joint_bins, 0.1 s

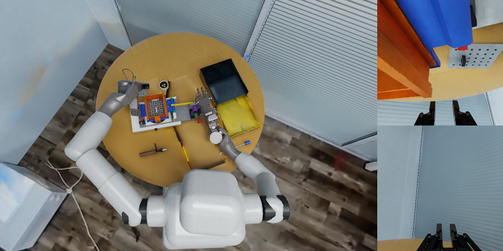R joints 24 17 -54 -72 8 -35 -33, 565 -20 202, 84 31 46, 31 -95 7, 13. L joints -99 43 116 -69 60 -37 -16, 641 284 133, 56 -10 -82, 12 99 -4, 27. Camera 38 52 1227, 31 -1 -95, -2 -100 0

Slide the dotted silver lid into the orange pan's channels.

128 128 128 128 128 128 128 47 133 124 131 139 133 128 136 103
